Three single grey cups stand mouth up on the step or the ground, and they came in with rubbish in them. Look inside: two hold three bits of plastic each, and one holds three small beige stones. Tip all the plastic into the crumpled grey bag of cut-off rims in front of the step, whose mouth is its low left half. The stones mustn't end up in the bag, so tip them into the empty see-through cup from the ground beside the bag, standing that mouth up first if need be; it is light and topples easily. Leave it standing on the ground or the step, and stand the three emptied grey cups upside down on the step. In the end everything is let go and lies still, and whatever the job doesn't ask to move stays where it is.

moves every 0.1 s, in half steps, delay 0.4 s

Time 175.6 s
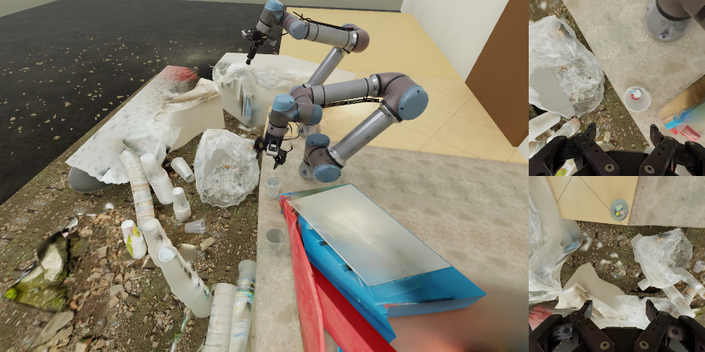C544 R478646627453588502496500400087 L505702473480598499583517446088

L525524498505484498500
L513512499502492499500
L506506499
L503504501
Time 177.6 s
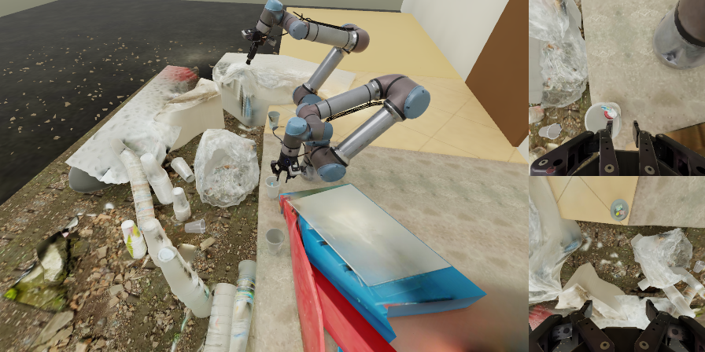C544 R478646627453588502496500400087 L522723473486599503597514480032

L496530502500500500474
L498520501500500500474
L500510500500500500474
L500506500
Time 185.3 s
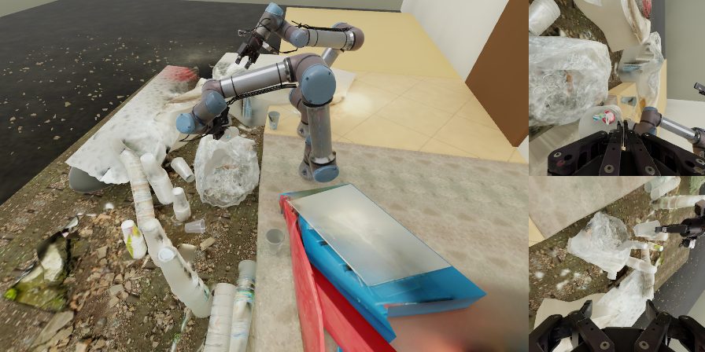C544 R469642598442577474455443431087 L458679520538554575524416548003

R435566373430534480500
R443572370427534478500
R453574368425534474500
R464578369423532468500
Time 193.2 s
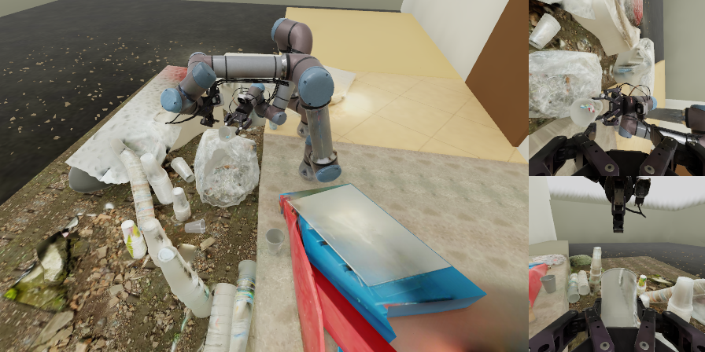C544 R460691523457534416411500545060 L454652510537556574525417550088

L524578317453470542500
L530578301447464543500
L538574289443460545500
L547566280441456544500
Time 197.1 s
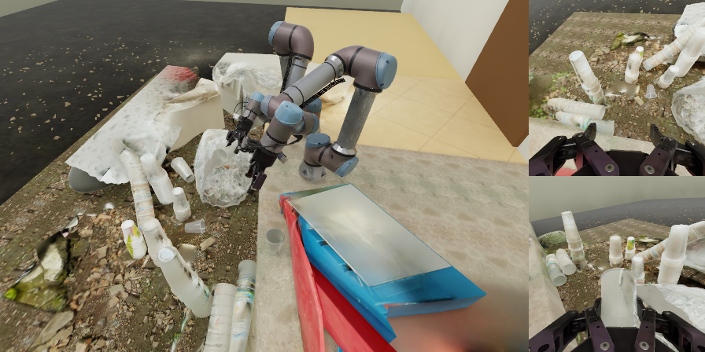C544 R459719517454565440428512569060 L486675416456589486490511599088

R504520505508508499490
R503510501
R500506500
hold
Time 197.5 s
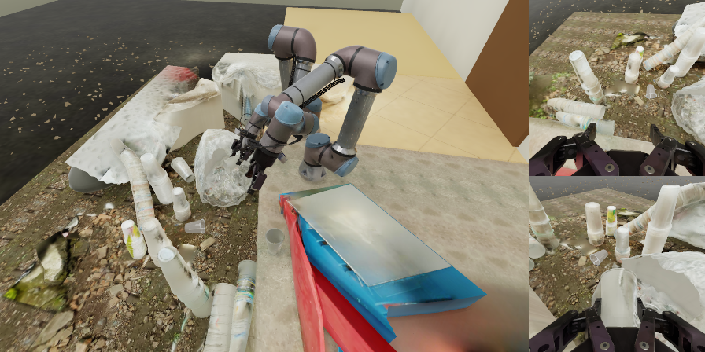C544 R462735519450579464443501582060 L486675416456589486490511599088

hold
hold
R500512500506500493490
R502524499511500486490
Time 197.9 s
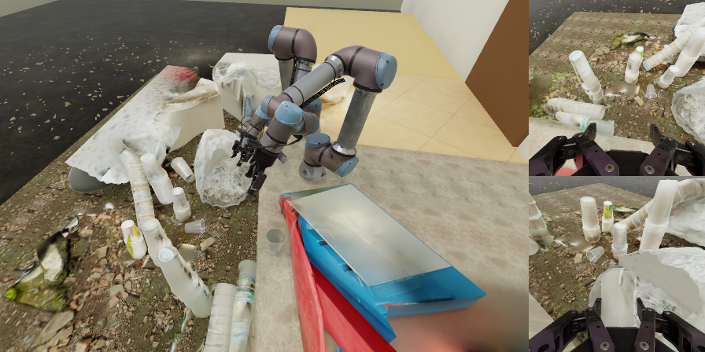C544 R462737519449580467445500584060 L486675416456589486490511599088

R500526500511500484490
R501534502513500481490
R501538502514500478490
R501532502513500481490
R500536500514500478490
R500540500516500476490
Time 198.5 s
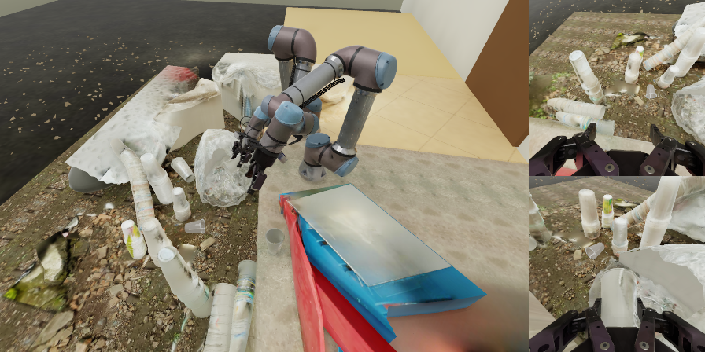C544 R462739519453583470445499584060 L486675416456589486490511599088

R500534500513500479490
R498532501513500479490
R496530500513500481490
R496528500513500481490
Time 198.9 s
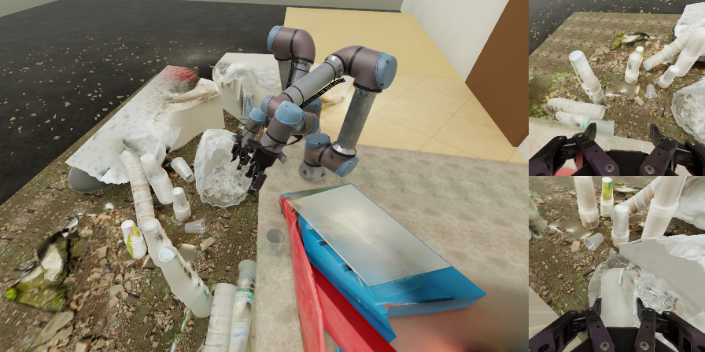C544 R462743519460588475445499584060 L486675416456589486490511599088

R495528498513500481490
R495528498514500478490
R495528498514500478490
R494528496514500478490
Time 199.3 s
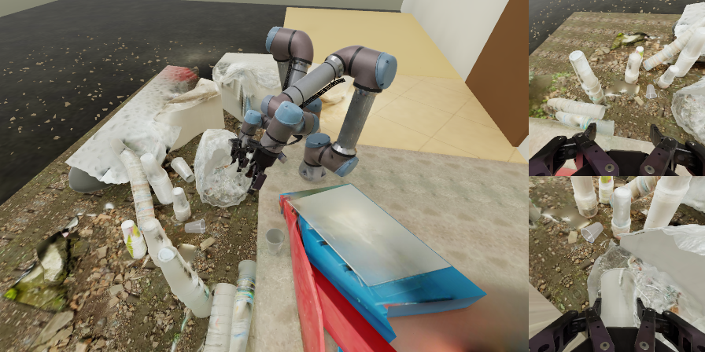C544 R462747519468593480445499584060 L486675416456589486490511599088

R494528496514500478490
R492530497513500479490
R492530497513500479490
R493530499513500479490
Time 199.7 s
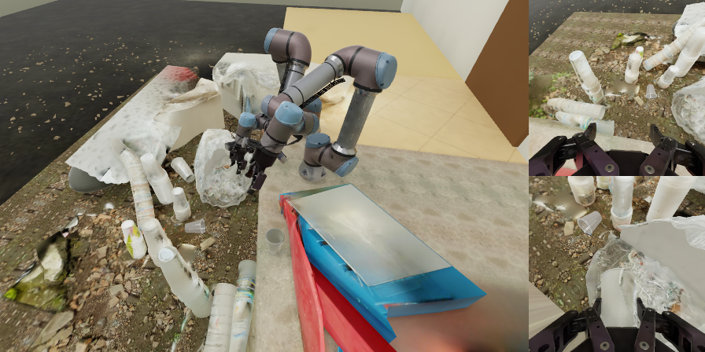C544 R461751519476596485445499584060 L486675416456589486490511599088

R493530499514500478490
R492504497518500472490
R489480494524500465490
R488456492528500459490
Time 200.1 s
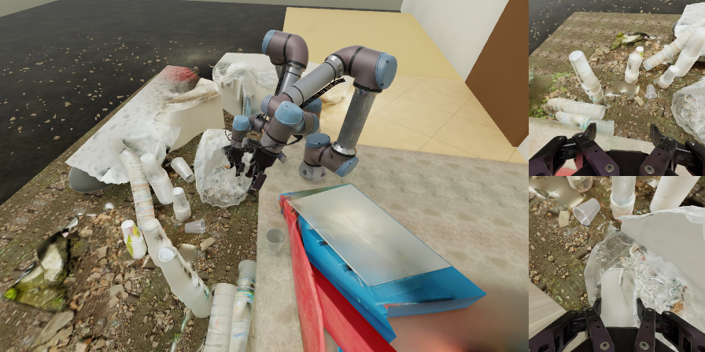C544 R461754518484598490445499584060 L486675416456589486490511599088

R486440493530500454490
R485412491531500451490
R485388491532500449490
R505360507533494451490
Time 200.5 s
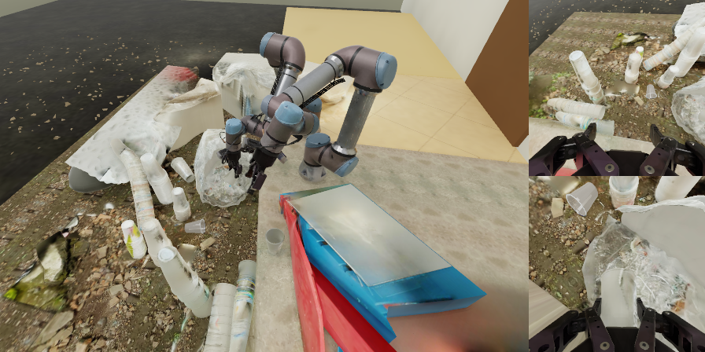C544 R459756518495600498445499584060 L486675416456589486490511599088

R527340521533486455490
R560338546531482460490
R555376541522484471490
R576380554519484474490
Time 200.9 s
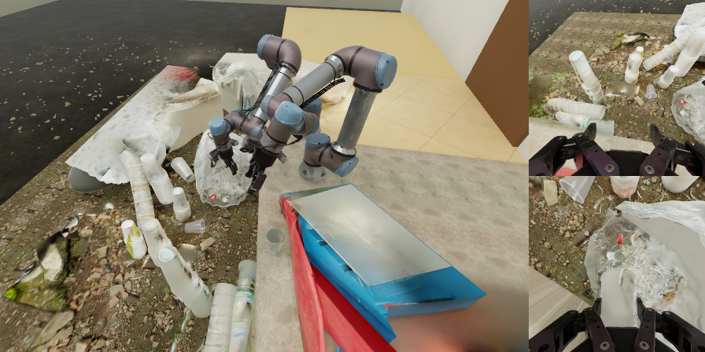C544 R458746516515598511445499583060 L486675416456589486490511599088

R588384562516486478490
R604378572516484478490
R613372579516486478490
R592402564512488484490
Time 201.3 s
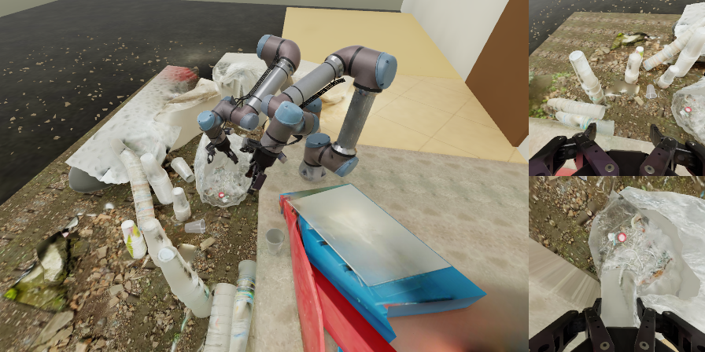C544 R462729520530592524440499580060 L486675416456589486490511599088

R594400565512490484490
R594392565511490486490
R601378571513490485490
R581400556510492489490
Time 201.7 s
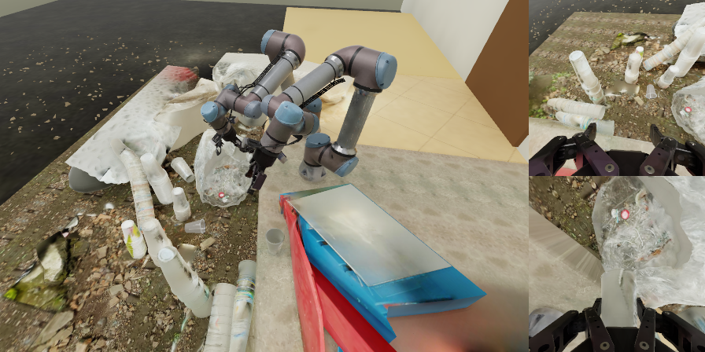C544 R473715528537587532435499576060 L486675416456589486490511599088

R557430540508494492490
R535458524505496496490
R519478513
R510490507
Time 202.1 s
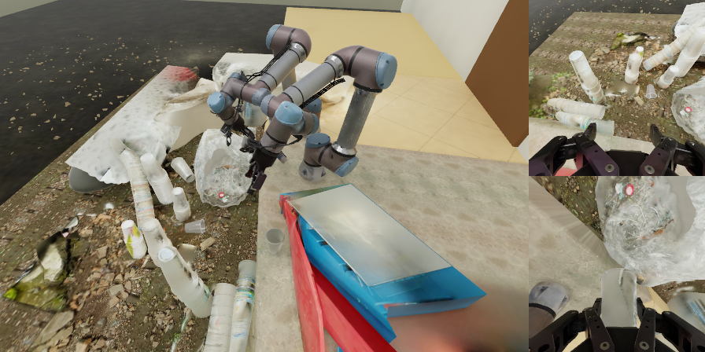C544 R484702535541583538432500574060 L486675416456589486490511599088

R504494505
R503498503
hold
hold
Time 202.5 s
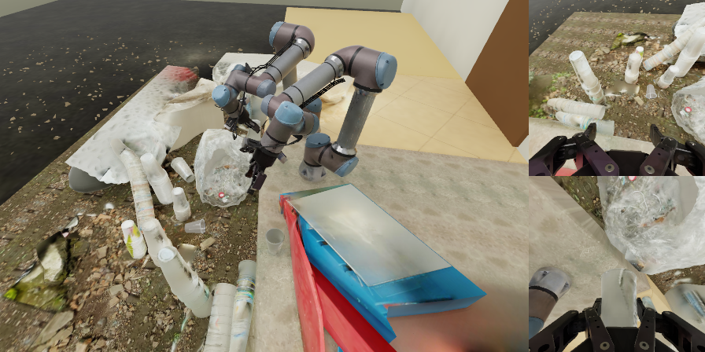C544 R490696539542581541431499572060 L486675416456589486490511599088

R508512508499502498490
R521546523502504495490
R544594546505510491490
R571644578508516488490
R600682609511522486490
R624700633512524484490
R604656612510520487490
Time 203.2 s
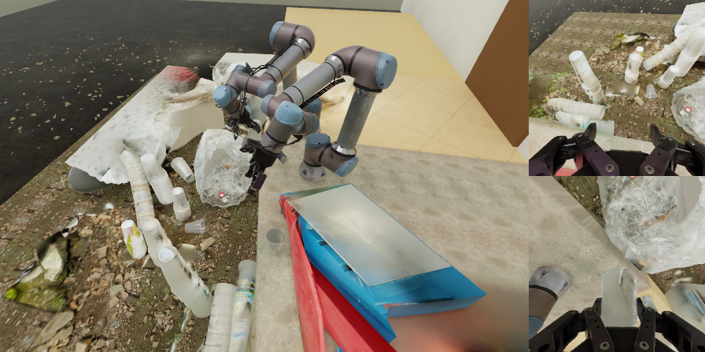C544 R491697540543580541431500573060 L486675416456589486490511599088

R611646617510520487490
R606624611510518487490
R590600596509514490490
R566570569506510493490
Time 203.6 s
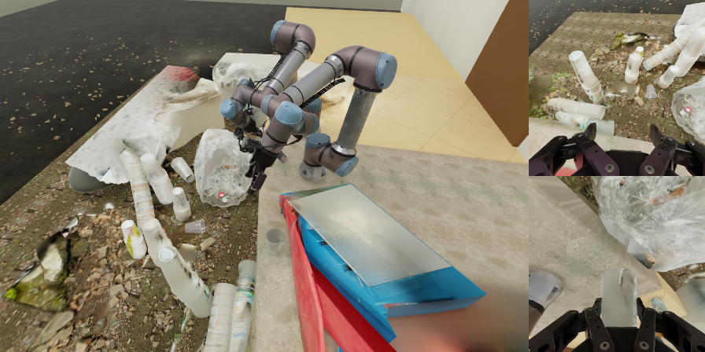C544 R501717551550576541437500578060 L486675416456589486490511599088

R541542543505506496490
R521520523
R511510510
R505504507
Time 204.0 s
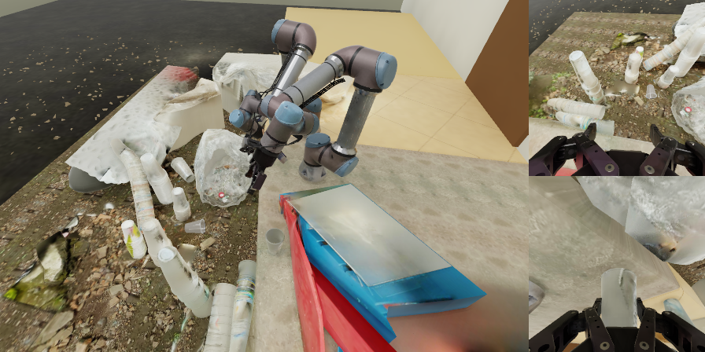C544 R514733564557572540443500582060 L486675416456589486490511599088

R503502503
hold
hold
R500502500
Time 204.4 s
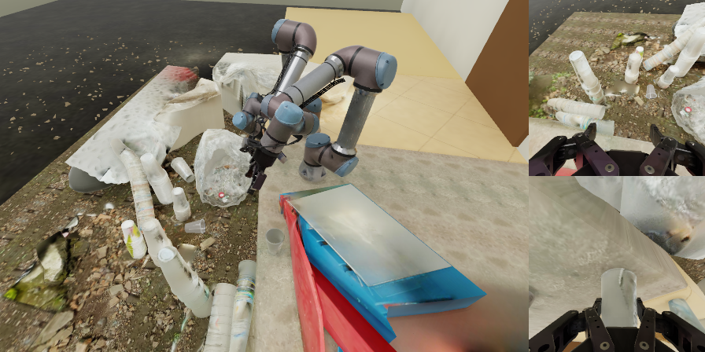C544 R517737568559571540444500583060 L486675416456589486490511599088

R500504500
R500506500
R500506500
R501506502
R501508502
R501508502
R500508500
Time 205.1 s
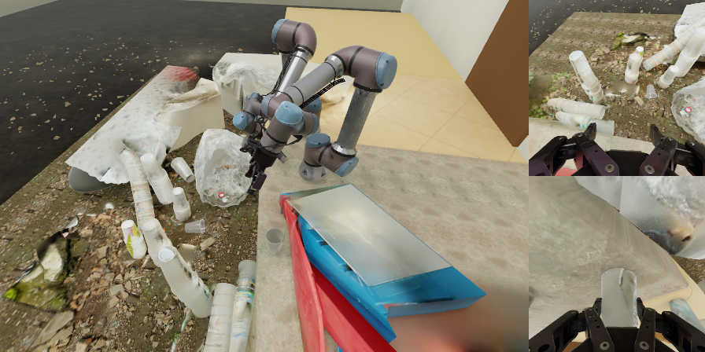C544 R517737568559571539445500583060 L486675416456589486490511599088

R500508500
R500508500
R500508500
R500500500
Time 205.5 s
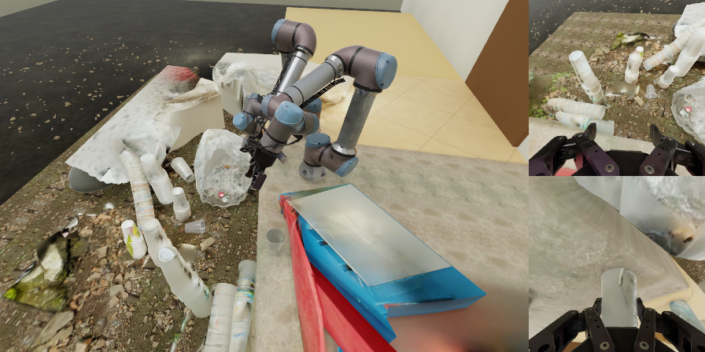C544 R518738568559571539445500583060 L486675416456589486490511599088

hold
R500498500
R498496501
R498494501
R498492501
R498492501
R498494501
R498496501
R498498501500500500528
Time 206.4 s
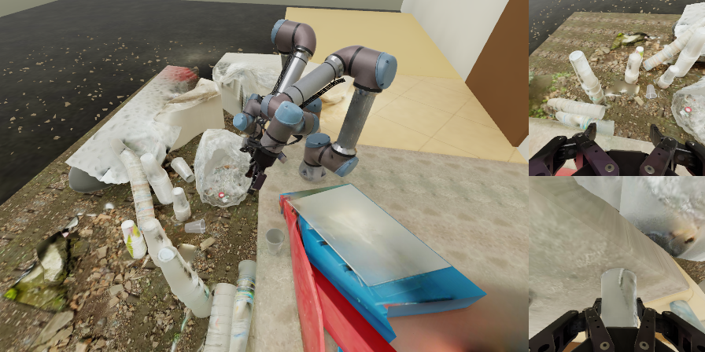C544 R518738568559570540445500583060 L486675416456589486490511599088

R498498501500500500528
R498498501500500500528
R497498499500500500528
R500466500500500500524
